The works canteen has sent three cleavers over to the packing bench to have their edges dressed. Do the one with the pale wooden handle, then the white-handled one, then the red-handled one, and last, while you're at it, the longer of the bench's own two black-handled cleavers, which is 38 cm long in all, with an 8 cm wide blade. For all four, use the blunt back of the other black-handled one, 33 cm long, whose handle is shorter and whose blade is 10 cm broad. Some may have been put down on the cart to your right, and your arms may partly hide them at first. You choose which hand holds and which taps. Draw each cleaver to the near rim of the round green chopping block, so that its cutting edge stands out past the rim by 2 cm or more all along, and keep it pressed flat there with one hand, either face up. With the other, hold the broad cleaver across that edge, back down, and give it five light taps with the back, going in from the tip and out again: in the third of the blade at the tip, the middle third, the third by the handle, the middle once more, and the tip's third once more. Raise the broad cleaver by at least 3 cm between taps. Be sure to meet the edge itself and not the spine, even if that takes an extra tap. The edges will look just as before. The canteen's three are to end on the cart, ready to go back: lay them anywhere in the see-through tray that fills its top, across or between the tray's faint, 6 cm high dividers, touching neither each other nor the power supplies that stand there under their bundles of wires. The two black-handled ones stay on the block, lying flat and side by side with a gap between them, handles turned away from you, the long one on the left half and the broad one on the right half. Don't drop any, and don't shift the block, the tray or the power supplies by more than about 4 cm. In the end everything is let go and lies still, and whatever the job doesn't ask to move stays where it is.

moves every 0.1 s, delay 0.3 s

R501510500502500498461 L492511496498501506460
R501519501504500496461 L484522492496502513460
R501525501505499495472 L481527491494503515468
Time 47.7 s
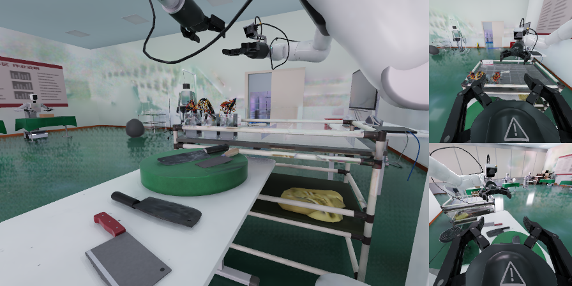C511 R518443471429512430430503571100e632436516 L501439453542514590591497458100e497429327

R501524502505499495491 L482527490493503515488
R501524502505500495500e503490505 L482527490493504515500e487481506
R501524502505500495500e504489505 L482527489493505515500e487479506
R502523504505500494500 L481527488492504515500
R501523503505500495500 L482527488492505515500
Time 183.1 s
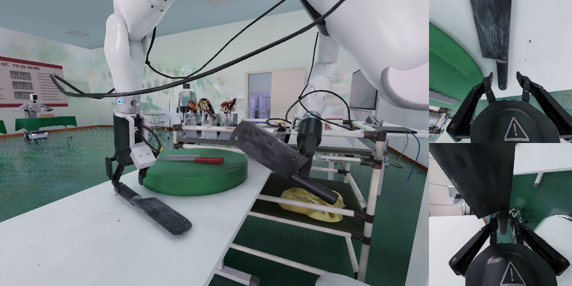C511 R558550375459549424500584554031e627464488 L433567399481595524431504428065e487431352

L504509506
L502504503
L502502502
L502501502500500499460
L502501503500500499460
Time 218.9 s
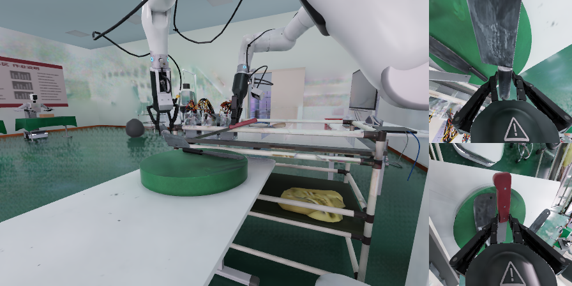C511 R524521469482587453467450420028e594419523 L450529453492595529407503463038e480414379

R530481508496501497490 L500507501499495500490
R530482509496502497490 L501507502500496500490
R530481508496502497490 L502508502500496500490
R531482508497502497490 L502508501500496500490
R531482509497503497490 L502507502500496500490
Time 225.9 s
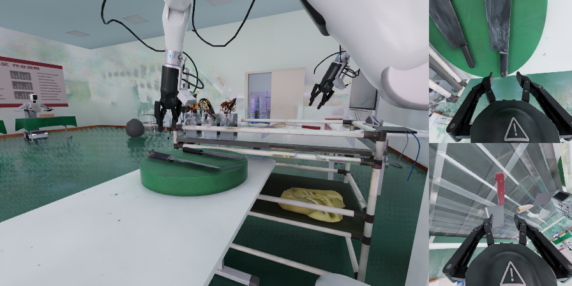C511 R646506547463591521408468478057e687392476 L452525454480596521444506417065e480412382

hold
hold
hold
hold
hold
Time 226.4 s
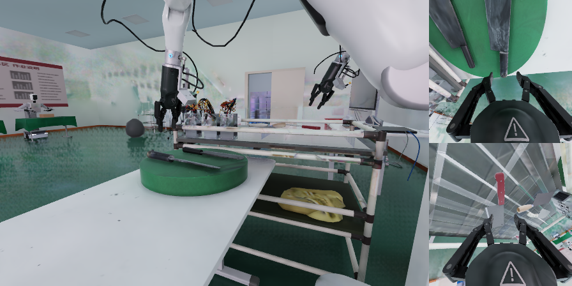C511 R646506547463591521408468478057e687392476 L452525454480596521444506417065e480412382

done
